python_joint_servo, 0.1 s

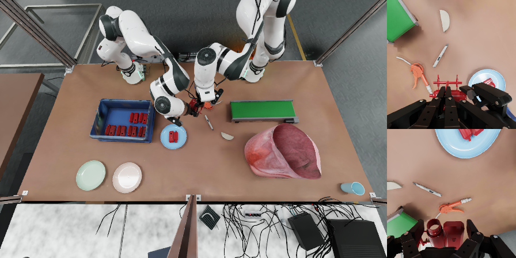R joints 65 38 -37 -77 48 93 56, 453 -6 255, -39 25 -89, -54 -84 0, 80. L joints -80 20 39 -92 -13 107 -95, 449 63 317, 0 0 -100, 84 -55 1, 4. Camera 869 24 1056, -34 -1 -94, 0 100 -2
right.servo_j([1.127, 0.657, -0.648, -1.339, 0.830, 1.629, 0.973])
right.gripper.move(0.080)
left.servo_j([-1.394, 0.344, 0.684, -1.602, -0.235, 1.874, -1.657])
left.gripper.move(0.004)

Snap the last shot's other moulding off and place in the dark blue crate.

right.servo_j([1.125, 0.656, -0.647, -1.339, 0.829, 1.626, 0.973])
right.gripper.move(0.076)
left.gripper.move(0.000)
